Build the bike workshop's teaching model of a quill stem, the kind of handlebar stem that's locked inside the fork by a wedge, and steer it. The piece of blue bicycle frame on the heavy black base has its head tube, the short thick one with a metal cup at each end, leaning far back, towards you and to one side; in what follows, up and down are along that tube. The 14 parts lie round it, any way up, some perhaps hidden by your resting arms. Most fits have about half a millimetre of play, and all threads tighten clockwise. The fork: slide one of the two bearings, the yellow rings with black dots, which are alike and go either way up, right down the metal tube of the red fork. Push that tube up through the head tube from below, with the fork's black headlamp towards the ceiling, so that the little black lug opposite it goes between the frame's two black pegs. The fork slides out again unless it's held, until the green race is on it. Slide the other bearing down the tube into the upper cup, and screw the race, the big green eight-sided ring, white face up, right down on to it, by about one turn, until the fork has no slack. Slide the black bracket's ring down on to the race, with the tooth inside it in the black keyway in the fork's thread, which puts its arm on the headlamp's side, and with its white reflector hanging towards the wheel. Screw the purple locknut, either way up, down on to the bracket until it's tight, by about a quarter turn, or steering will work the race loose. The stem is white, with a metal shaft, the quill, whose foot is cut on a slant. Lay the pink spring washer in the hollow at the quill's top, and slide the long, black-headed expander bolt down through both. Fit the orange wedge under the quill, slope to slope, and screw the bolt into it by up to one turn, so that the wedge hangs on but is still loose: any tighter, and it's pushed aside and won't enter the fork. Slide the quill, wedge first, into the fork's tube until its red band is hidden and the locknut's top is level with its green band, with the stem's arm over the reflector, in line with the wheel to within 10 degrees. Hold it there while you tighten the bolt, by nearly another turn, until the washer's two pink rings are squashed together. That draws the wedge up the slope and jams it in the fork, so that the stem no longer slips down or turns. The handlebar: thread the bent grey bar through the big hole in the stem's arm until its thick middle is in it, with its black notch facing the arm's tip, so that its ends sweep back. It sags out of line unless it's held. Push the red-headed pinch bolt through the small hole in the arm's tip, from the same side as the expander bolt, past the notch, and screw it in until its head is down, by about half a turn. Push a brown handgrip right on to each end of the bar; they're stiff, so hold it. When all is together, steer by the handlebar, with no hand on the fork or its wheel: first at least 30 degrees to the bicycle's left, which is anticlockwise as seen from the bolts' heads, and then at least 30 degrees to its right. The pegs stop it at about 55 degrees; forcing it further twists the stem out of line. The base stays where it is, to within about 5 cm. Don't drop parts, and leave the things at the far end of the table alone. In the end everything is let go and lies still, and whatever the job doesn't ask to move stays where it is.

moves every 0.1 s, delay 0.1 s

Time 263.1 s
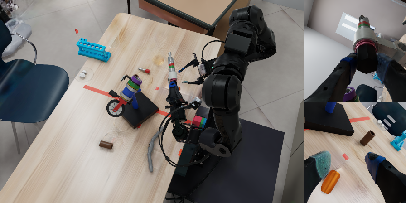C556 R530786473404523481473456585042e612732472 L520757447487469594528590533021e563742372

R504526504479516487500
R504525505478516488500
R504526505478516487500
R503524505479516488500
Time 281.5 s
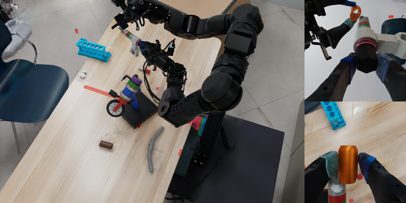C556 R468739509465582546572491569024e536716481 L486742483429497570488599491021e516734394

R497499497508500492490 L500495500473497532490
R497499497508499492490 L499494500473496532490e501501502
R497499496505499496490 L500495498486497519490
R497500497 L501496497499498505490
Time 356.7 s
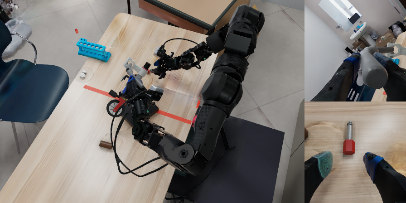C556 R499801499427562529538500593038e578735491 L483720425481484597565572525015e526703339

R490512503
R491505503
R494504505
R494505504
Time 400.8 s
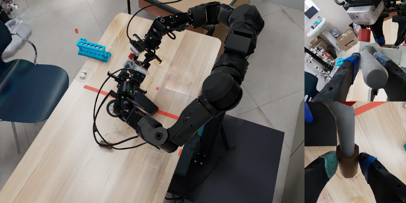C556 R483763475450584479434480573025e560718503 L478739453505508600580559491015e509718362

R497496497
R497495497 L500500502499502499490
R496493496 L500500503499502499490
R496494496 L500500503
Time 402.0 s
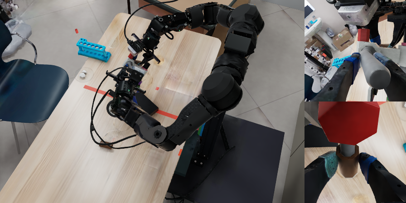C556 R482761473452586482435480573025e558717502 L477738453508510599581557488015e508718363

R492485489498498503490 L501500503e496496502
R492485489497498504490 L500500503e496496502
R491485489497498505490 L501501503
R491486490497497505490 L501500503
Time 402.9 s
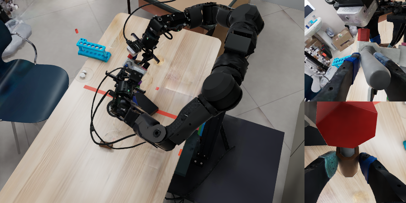C556 R482760473454587484435480574025e556717501 L477738453508509599582556488015e508717363

hold
R499499499
hold
R498497498
R497495496
R496493495
R496492494 L500500501499501500490
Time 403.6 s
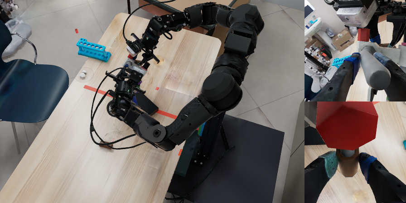C556 R482760473455588484435480574025e556717501 L477738452508509599582556488015e508716363

R495491493 L500501502
R494489492 L500500502
R493488491498499503490 L500500503499501499490
R500500500500500500490 L500500500500500500490
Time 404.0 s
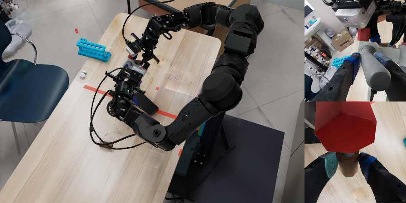C556 R483760473457589486436480574025e555717501 L477738452509510599582556487015e508716363

hold
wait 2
R499500500498499503490 L500500501500499501490
R498501500497498505490 L501500501501498502490
R498502500496498506490 L502500501502498503490
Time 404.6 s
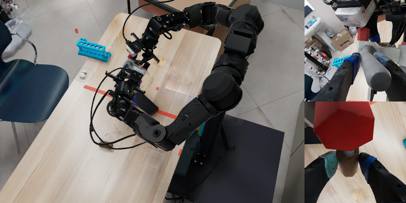C556 R482760473454587484435479573025e556717501 L477738452508510599581557488015e508716363

R499503500495498505490 L502499502503498503490
R501503500496499503490 L502499501502499501514
R501502501 L501500501500499500510
R501502502 L501500501500500500506
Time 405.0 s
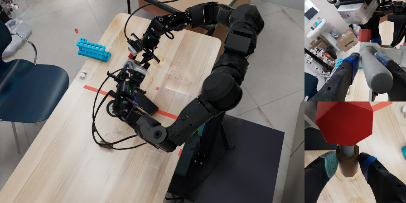C556 R481760472450584479434479572025e558717502 L477738453505508600580560491024e509717362

R502504504
R502504504
R502504504
R502504504 L500500496500500500514
R502504504 L499499492500500500514
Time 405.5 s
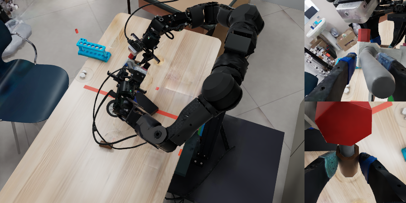C556 R481760472450584478434479572025e558717502 L478738453505508600580560491030e509716361

R502503504 L498499477500499500508
R502503503 L498498465
R501502502 L497500456499498499500
R501502502 L497500454498498498500
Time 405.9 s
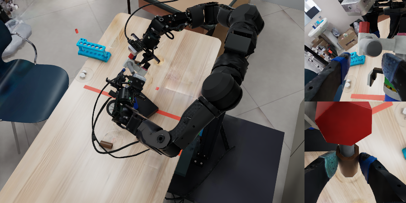C556 R481760472450584478434479572025e558718502 L477738443504507600580560492038e511714356

R500500502503498501490 L493513465496490492500
R498498501505495503490 L489525477494482487500
R494494500509491506490 L492533483492480484500
R492491498512488509490 L491534483492479483500
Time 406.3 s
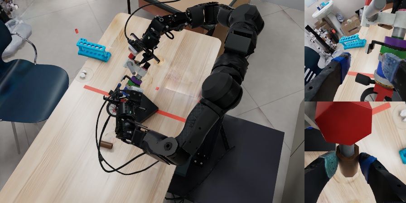C556 R480760473448583479432475569025e558717502 L473743430488513598588548505038e516711349

R491489496512487510490 L491533483493478483500
R492489495512486510490 L491533482493478483500
R493489494512486510490 L491533482492478483505
R494489493512487509490 L490533482492478484505e508508499
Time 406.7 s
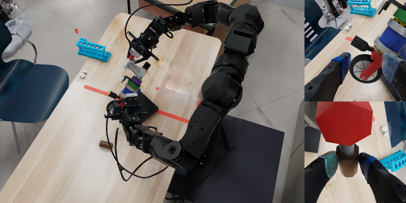C556 R476755471439577482426452548025e557716503 L467759422459532585591525535040e520712346

R495489493512487509490 L491531483493479484500e507511501
R495489492513486510490 L491532485494478483500
R496490491513487510490 L491532486494479484500
R497490491512487509490 L491531485494479484500
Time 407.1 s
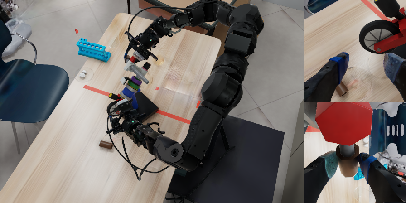C556 R473750469431570482428436526025e557714503 L463772415444552565579509560042e522716347

R498490490512487509490 L489532483493478483500
R498491489512487510490 L489533484493477483500
R499491489513487510490 L488533484493476484500
R500492488513487509490 L486531484493476484500
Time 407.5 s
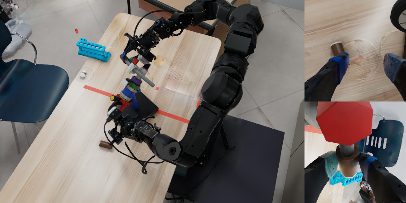C556 R472746465425563480436424502025e556712504 L459787407443573538556500583042e520722353

R501492488512487509490 L485531483493476483500
R502493488512487510490 L485531483493476484500
R502495490510490508490 L489517490496486491500
R503498493507493505490e502505499 L495504497499496498500
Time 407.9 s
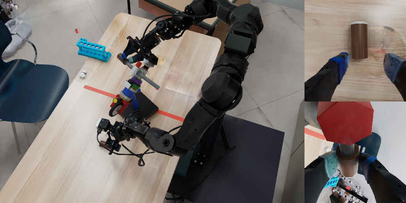C556 R471742461421557476446418482025e556711505 L455798401451586516531499595042e517726362

R502500497504497502490e502506498 L497499500
L498499500
R501502500
R501502500 L499499501
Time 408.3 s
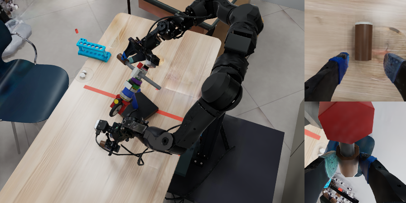C556 R471741460420555474450417476025e557711505 L455799400452587515528500596042e516727363

R501502500
R501502500
R501502500
hold
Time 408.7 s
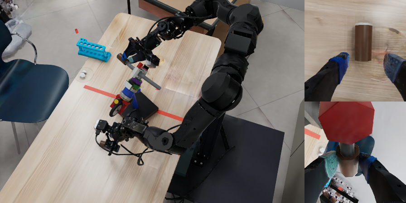C556 R472741460420555475450417476025e557711505 L454799401452586515529499596042e516727363

hold
L496507500
L493513501
L493514500
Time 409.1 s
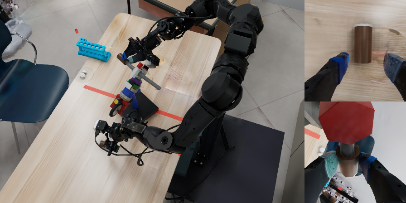C556 R472741460420555475450417476025e557711505 L453801401452587516529499596042e515728365

L496510499
L497508499
L497508500
L498508500
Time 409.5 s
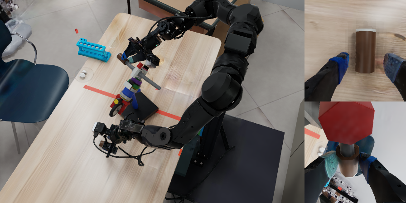C556 R472741460420555475450417476025e557711505 L452805401452587515528499596042e514729370

L498507499
L498505499
L498505500
L498505500
